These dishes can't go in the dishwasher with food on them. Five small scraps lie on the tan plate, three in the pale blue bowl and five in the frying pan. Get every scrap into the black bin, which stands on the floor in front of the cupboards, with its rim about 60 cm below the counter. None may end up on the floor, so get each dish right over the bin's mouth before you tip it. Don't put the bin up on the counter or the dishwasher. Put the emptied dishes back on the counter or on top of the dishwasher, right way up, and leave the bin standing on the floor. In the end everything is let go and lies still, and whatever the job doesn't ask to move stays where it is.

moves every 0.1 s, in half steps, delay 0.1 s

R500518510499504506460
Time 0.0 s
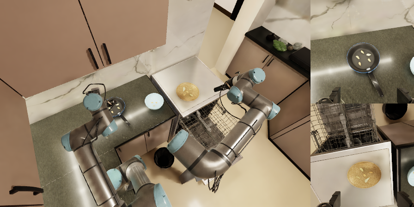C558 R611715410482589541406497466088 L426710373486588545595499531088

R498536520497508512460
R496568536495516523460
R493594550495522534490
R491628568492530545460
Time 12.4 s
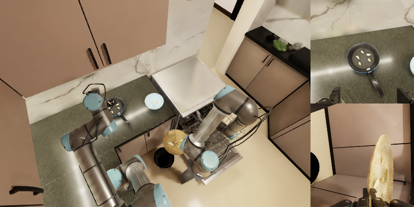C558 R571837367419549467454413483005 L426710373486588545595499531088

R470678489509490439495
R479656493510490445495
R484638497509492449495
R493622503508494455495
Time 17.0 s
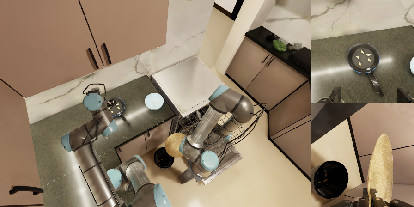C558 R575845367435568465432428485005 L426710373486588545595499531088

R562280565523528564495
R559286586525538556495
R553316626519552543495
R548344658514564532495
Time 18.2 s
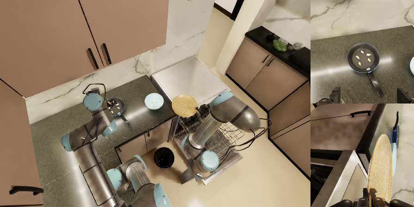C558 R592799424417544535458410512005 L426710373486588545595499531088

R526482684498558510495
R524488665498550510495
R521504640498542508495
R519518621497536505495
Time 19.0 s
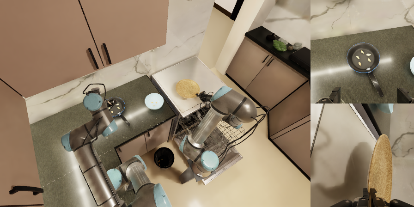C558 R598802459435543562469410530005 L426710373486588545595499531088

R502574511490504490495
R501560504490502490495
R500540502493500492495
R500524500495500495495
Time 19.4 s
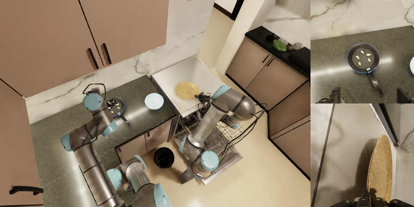C558 R598811461438549562466413535005 L426710373486588545595499531088

R500514500
R500508500
R500504500
hold
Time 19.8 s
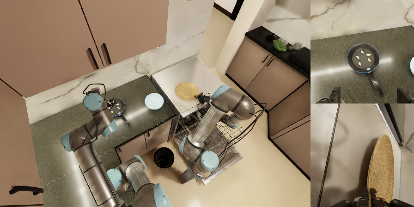C558 R598813461439551561464414536005 L426710373486588545595499531088

hold
R502500500500500500517
R502500498500500500517
R502500498500500500517
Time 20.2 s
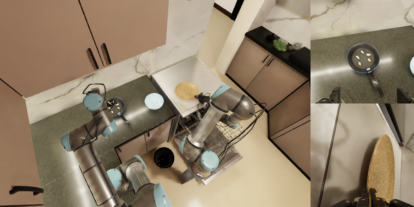C558 R598813461439551561464414536005 L426710373486588545595499531088

R503500497500500500517
R516498485500500500507
R528498473
R542480458
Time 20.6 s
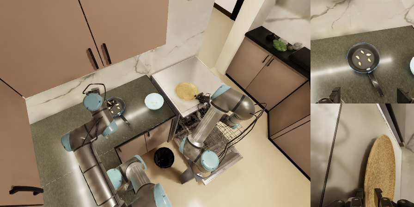C558 R598814461439551560464414536022 L426710373486588545595499531088

R552462450
R524440436493502503500
R492422425483502504500
R429424419469504510500
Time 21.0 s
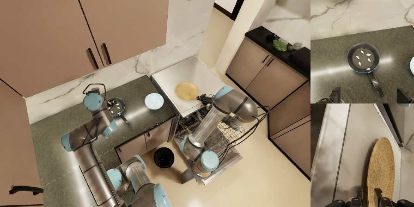C558 R603810455439551560464414537022 L426710373486588545595499531088

R377430418459506512500
R335444421452508514500
R305454425448508513500
R292462428446510513500
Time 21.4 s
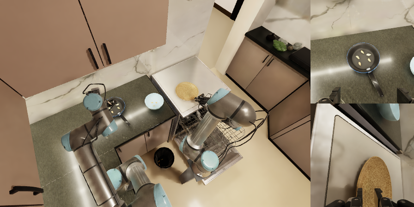C558 R591802446438557553469419550022 L426710373486588545595499531088

R286468431446510513500
R281470432448510513500
R281472434448512511500
R281472434450512512500
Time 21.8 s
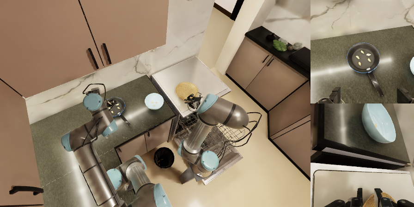C558 R569798439436564543475430567022 L426710373486588545595499531088

R281474432450512512500
R289474434453512510500
R299474436455512511500
R319476440459512508500
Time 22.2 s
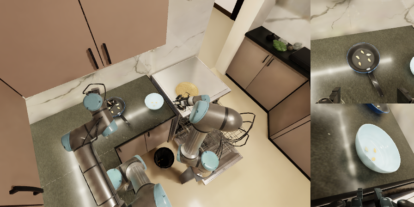C558 R543795431434568532482444581022 L426710373486588545595499531088

R336476446464512506500
R359480453468510505500
R378482459474508505500
R402484469479506504500
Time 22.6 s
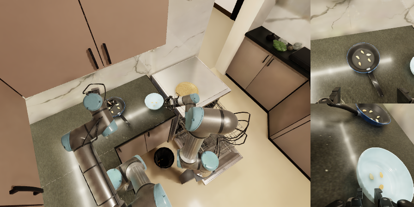C558 R521793424433571523487459590022 L426710373486588545595499531088

R423486475483506502500
R448492483489504502500
R468494489493502503500
R483496494
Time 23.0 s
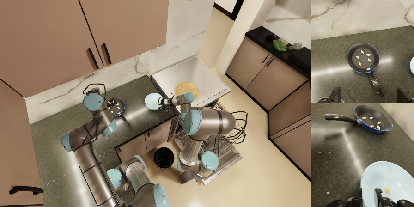C558 R510791420433572519491467594022 L426710373486588545595499531088

R490498498
R494498499
hold
hold
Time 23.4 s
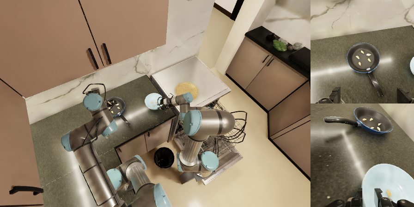C558 R508791420433572518491468594022 L426710373486588545595499531088

hold
hold
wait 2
R489520504500500498515
R478540506500500498515
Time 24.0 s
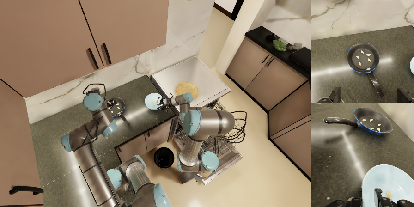C558 R508791420432571518491468594022 L426710373486588545595499531088

R465562509500500498515
R457580511500502498515
R457578511
R461574510
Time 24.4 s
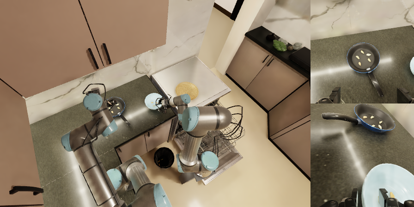C558 R504797421433572518491468594037 L426710373486588545595499531088

R468562507
R474550507
R483534504
R489522502
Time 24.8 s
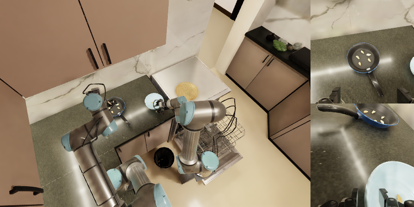C558 R500804422433572519492468594037 L426710373486588545595499531088

R496512501
R498508500
R500504500
hold
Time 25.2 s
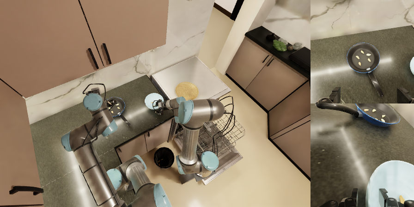C558 R499806422433572519492468594037 L426710373486588545595499531088

hold
hold
R500500500500498502463
R500500500500498502463
R500500500500498502463
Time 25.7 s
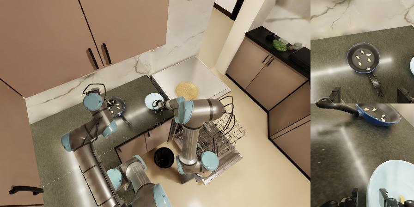C558 R499807422433572519491468594037 L426710373486588545595499531088

hold
R502500500498500500477
R502500500500500500491
R500478500500500500491
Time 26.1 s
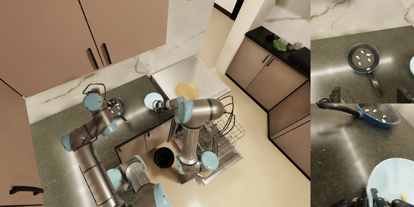C558 R499807422432572518491468594009 L426710373486588545595499531088

R500458502500500500492
R504426493500496500492
R508400483500492500492
R529400441500476500492
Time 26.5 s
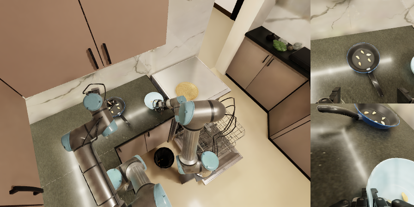C558 R499804422432572517491468594009 L426710373486588545595499531088

R546406401500460500492
R565430361500446500492
R580454331500436500492
R588476310502430502492
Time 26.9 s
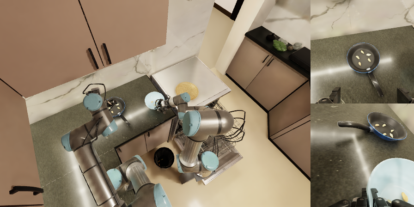C558 R504792412431572507477469592009 L426710373486588545595499531088

R595492299502426502492
R598508294500424502492
R601520291500422502492
R603534291500420502492
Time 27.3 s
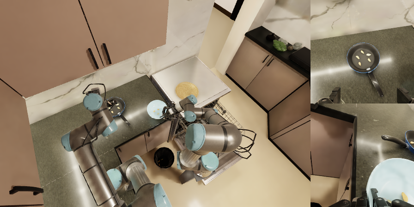C558 R516790389432572487451468581009 L426710373486588545595499531088

R604546293500420502492
R600572305500420502492
R597596316500422502492
R585624344500430502492
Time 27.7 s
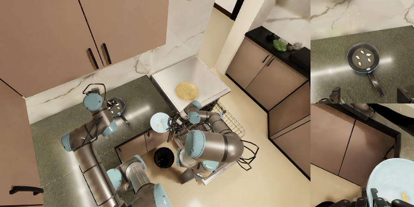C558 R528796365440572465427468560009 L426710373486588545595499531088

R575644369498436502492
R558644404500450500492
R543640432500460500492
R528616455500472500492
